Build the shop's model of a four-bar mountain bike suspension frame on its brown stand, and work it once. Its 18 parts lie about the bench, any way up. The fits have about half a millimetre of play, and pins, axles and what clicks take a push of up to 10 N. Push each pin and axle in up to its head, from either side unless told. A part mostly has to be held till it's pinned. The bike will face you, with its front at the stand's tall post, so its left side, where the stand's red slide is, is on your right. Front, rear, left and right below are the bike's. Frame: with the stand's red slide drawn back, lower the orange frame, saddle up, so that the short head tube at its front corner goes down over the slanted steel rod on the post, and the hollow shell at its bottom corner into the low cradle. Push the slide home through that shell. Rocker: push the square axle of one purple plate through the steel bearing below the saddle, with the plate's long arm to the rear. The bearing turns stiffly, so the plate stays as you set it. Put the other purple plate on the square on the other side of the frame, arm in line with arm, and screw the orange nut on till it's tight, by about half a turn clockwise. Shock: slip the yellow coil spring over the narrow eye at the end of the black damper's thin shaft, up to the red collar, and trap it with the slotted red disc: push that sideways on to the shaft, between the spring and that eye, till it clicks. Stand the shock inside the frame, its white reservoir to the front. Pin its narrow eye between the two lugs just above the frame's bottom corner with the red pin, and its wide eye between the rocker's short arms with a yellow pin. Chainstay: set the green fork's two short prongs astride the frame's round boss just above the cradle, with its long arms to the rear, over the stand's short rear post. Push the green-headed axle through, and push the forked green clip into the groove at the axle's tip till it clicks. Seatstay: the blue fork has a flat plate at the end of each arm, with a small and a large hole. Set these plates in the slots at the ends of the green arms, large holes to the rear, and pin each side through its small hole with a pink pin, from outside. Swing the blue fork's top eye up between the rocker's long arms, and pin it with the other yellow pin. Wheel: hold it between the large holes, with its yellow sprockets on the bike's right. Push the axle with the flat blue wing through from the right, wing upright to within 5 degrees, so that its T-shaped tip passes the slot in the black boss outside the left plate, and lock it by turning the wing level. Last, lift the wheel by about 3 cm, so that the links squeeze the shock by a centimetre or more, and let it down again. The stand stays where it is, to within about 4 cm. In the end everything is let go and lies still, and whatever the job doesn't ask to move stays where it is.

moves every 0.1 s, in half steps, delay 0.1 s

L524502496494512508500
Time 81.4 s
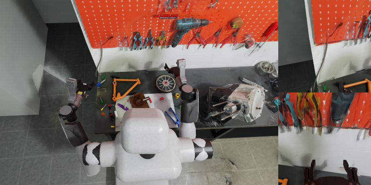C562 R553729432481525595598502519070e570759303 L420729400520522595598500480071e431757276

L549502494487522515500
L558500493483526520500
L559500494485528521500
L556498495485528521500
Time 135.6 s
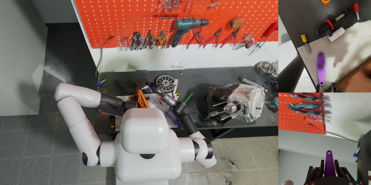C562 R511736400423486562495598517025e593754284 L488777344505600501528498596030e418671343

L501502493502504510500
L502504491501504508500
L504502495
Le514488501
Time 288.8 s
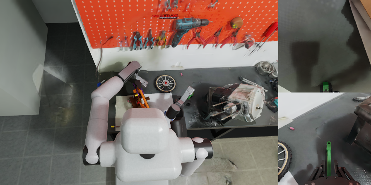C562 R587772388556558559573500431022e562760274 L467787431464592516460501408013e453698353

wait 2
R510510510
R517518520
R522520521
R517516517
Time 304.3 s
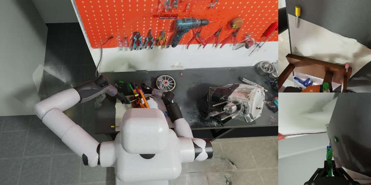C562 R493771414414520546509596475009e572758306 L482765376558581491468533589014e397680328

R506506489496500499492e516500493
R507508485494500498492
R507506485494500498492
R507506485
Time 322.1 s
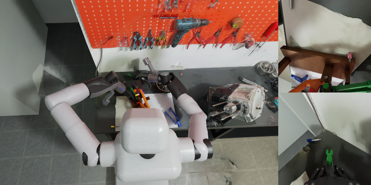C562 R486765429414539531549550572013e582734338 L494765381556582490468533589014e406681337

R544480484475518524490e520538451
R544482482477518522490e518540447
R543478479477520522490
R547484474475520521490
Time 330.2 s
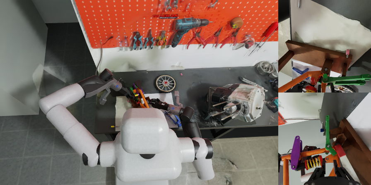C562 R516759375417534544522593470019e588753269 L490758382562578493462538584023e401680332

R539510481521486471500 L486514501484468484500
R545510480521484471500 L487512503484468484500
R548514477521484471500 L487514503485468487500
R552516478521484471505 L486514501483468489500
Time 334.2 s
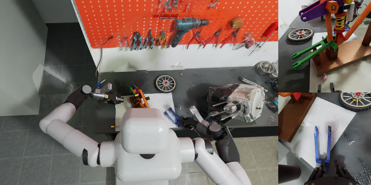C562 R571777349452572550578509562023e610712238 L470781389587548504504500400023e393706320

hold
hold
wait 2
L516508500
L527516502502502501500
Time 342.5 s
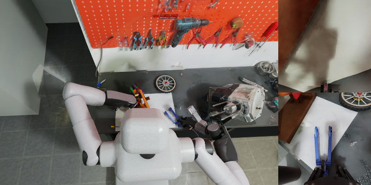C562 R568781351451572550578509562023e610715239 L457787380460587529445502417010e423679347

R494514511
R494510508
R495510509
R495512509
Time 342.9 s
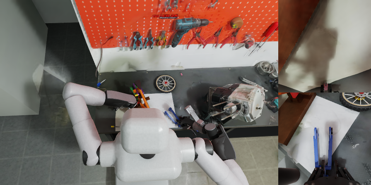C562 R567783353452572550578509562023e611717241 L457787380460587529445502417010e423679347

R495512509
R496510507
R498506506500500500487
R501506506500500500487
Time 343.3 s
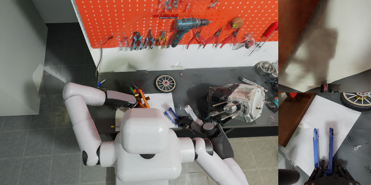C562 R565785354452571550578509562019e611719243 L457787380460587529445502417010e423679347

R502504504501500498482
R503502503501500498488
R502502501500500500492
R502502501500500500492
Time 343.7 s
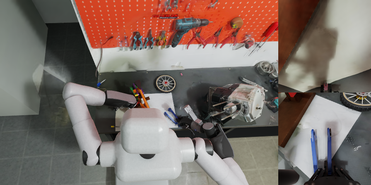C562 R565785354452571551578509562009e611719243 L457787380460587529445502417010e423679347

R502502501500500500492
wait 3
R502474501 L501498498500500500514
R500446500 L501496498500500500511
R479442519502504504492 L503496500500500500508
R461456535502508510492
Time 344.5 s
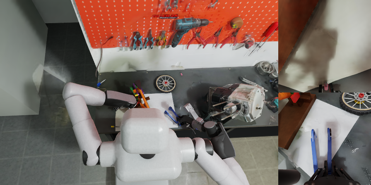C562 R565779355452572550578510561009e611719244 L457787379460587529445502417019e423678347

R454460543503508513492
R455460545503506513492 L512474495
R455460551504506514492 L523450488
R454460553503504515492 L532442490
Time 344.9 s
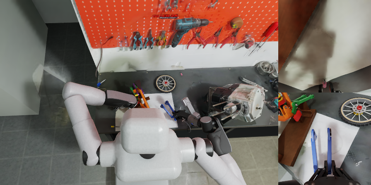C562 R555771364448567554581518556009e610728251 L459783378460587528445501416019e422676346

R454460553501504514492 L529448509506512492500
R457460555501506511492 L526454524509520486500
R457458552500506513492 L520456529509518486500e472462474
R458456554501504514492 L520456532509518486500e472466474
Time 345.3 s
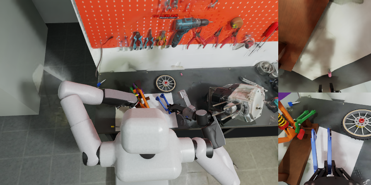C562 R546765373444563554581526552009e608739263 L464773381470589535437509423019e419669343

R457456555501504514492e485538571 L517456532509520486500
R457460555500504513492e487532572 L516458531509518486500
R459462552500504510492 L519458531510518485500
R457458552500506513492 L520458532510520485500
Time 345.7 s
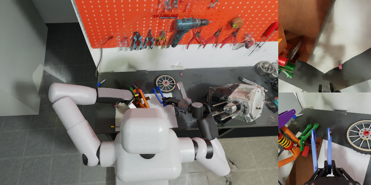C562 R538758384441559555580534549009e603747277 L468765387484589544428520434019e412665337

R454456553499506514492 L519458531509520486500
R452456551499506514492e475516571 L519456531509518486500
R455458551500506513492 L520456532510518485500e459512468
R456462550500506510492 L517456532510518485500e460516470
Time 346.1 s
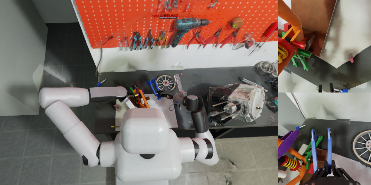C562 R530751392439555556579542545009e596752289 L472758392498587549422529445019e406664332

R453460547498506512492e466508563 L517460530507518485500
R454460550500506513492e463506560 L517458532509520486500
R455460548500506513492 L516456534509518486500
R453460547497508513492 L516456534509516486500
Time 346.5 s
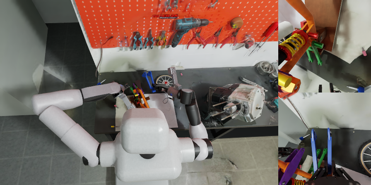C562 R522745402438552559578549540009e588754301 L476750397515584552418540459019e400666326

R452458549497508513492e474492556 L518454535510518485500
R452458546499506514492e495482556 L516456534510518485500
R462466549498508509492 L513458534509518486500
R459464549497508510492 L516456534509518486500
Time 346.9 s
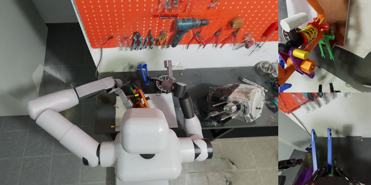C562 R512737413437548562575557533009e581753313 L481741404534578553418552476019e396667323

R453460547497506513492e487478554 L515456536509516486500
R473474527499504507492e519476534 L518450538511520483500e491518498
R498492509 L521446543512526482500e495522503
R504500501 L511466530507514488500
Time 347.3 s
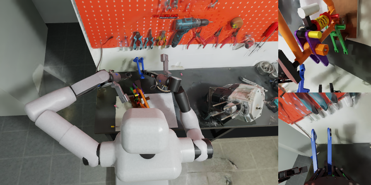C562 R506732419436545563573562530009e580750320 L486731411552569551422563495019e395668322

Re526490503 L510468529506512489500
Re530486504 L518462528509520486500
R503498503 L513462531507516488500
L506480518502508494500
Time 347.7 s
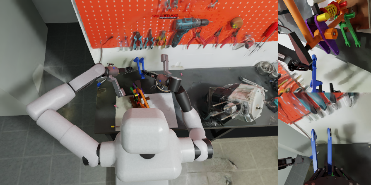C562 R506733419437545563573561530009e584748321 L488724416563561548428569506019e396670324

L507482516504506495500
Re519492502 L510482516505510494500
Re522490502 L510482516504510493500
L507486514502506494500
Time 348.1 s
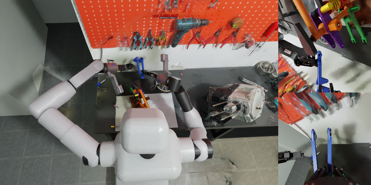C562 R506732419437545563573561530009e585747322 L490721419568558545431572512019e397670326

L507488511503504497500
L508488509503506497500
L508486509504506495500
L504488511504506495500
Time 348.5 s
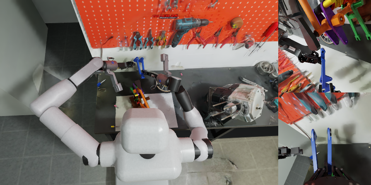C562 R506732419437545563573561530009e586746322 L491718420571555544434573516019e398671327

Re513494500 L504492508
Re513494500 L503496505
L504498501
hold
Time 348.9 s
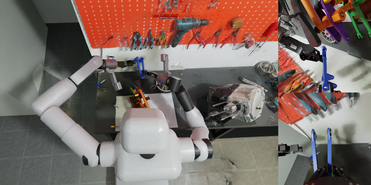C562 R506732419437545563573561530009e588746322 L491717421573554543435574518019e399671328

hold
L515508510500502497500
L523518516
L524522515500502497500
L520516514
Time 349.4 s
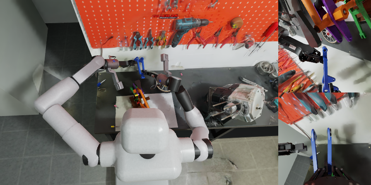C562 R506732419437545563573561530009e588746322 L495720423574552542437575519019e401672331

L512512510501502498500
L509508508
L509508508
L512508507
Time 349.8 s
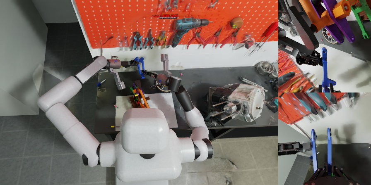C562 R506732419437545563573561530009e588746322 L497722425575552541437576519019e403673333

L512508507
L511506506
L506504505500500500490
L505502504498500499490
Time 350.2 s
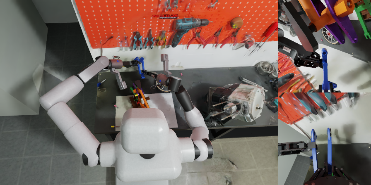C562 R506732419437545563573561530009e588746322 L499723426575552541437576519016e405674335

L503500503500500500484
L502500501500500500489
L502500501501500498491
L502500501501500498491
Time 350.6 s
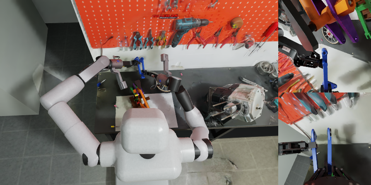C562 R506732419437545563573561530009e588746322 L499723427575551541438576519010e406674335

L502500501500500500491
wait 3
R498500499500500500514
R498500499500500500511
R498500499500500500508
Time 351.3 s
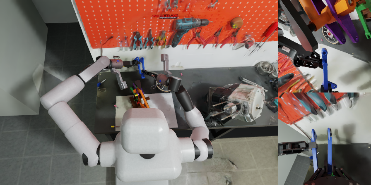C562 R506732419437545563573561530019e588746322 L500723427575551541438576519010e406674335

hold
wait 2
R521488481
R541474463
R544474466
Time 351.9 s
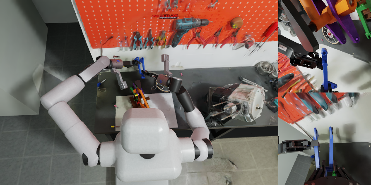C562 R509729415436545562572562530019e589747320 L500723427575551541438576519010e406674335

R531492487500516510500
R520508501496528517500
R512520502495530519500 L492518501488496490491
R509518505493530521500 L484536500477492478491
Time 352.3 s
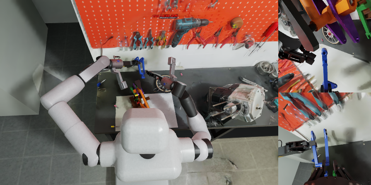C562 R514728414442540571571568520019e589749314 L500724427576551541439577518010e406675336

R509520505492530522500 L480548502472490477491
R511518506493530521500 L479548503471490476491
R512520505492528519500 L481544505472492474491
R513520506492528522500 L481546505471494476491
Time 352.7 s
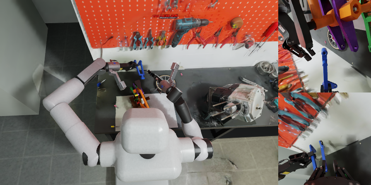C562 R517731417454535581562579501019e582755307 L496731427582544537453588498010e405681336

R515522507492530522500 L482544503471494476491
R515524507491528521500 L480544502472494474491e505552504
R515522507491528521500 L477546499472494474491e503554503
R519522508491530521500 L477546499473492473491
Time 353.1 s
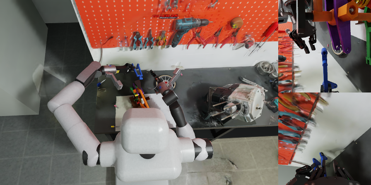C562 R522734419470533589545588483019e572759301 L491741428589534531474593475010e407691338

R518524507489528522500 L476548498475492474491
R519522508489528522500 L475548495473494473491
R522522511491528521505e486500504 L475550495475492471491
R522522511491528521505e495498512 L475556495476492472491
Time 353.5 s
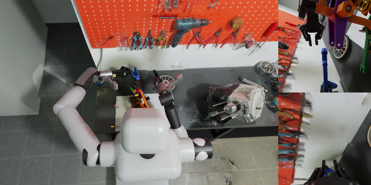C562 R527738421484535592524592469021e564760299 L486749428593520531495590457010e409701338

R527520512490528518500 L482554490475492474491
R527518515489528519500 L490550490472492474491
R525516513489528522500e488496524 L499544476471494476491e503550484
R530516514491530521500e500494531 L504540470471494479491e490542474
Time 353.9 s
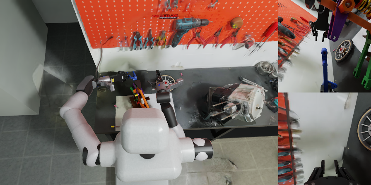C562 R532742423496540591505591460023e560760301 L483757426594510534512581442010e411709338

R530514517490528518500 L507518457471490476491
R530516517491528521500 L513512441469490477491
R531514516492528522500e496490533 L510504456482496488491
R534516515489528522500e508488540 L504502483495500496491
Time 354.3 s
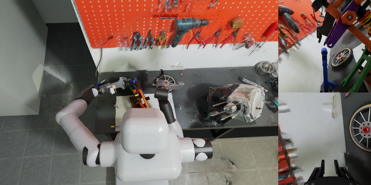C562 R538746426508547588481587455023e557758306 L485762418592503538527565429010e406714332

R537512521490528518500 Le496510492
R537512521491528521500 Le496512489
R534516518491528524500e498484537
R538516516491528524500e504484539
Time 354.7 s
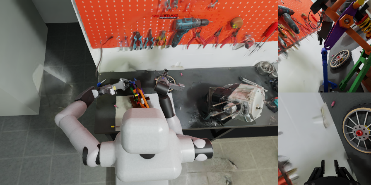C562 R546750429518557580454577455023e555755314 L485762416592503538528564428010e405715330

R543514520491528521500
R543516520489528522500
R542518519491526524500
R546518520491526524500
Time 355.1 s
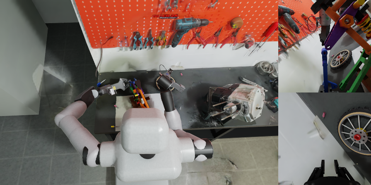C562 R553753432522565573437566460023e554752320 L485762417592503538528564428010e405715329

R546524520490526528500 Le498510490
R547522521490524528500 Le498512490
R552526519490522528500e482476532
R553528521490522531500e483474533
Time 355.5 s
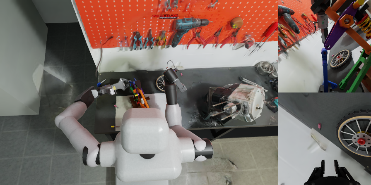C562 R564759436520575563417547470023e552748327 L485762417592503538528564428010e405717329

R554536519489518532500
R559536520490516531500
R547522513493510518500
R546522510493506518500
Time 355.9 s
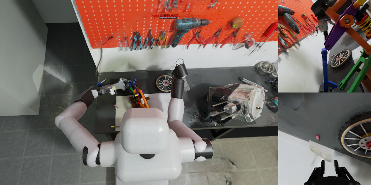C562 R572766439511582556407528476023e553744333 L485762417592503539528564428010e405717328

R545532511492502522500 Le498510490
R556532510492504519500 Le498512490
R545526509494502516500
R536520507495500512500
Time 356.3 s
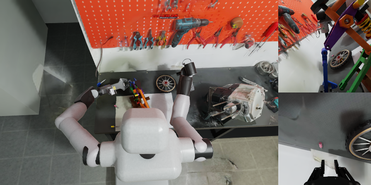C562 R580772441498586551404512476023e558740337 L485762416592503538528564428010e405718327

R530518504497500510500
R525514505498498509500
R523512504498500506500
R520510504496500505500
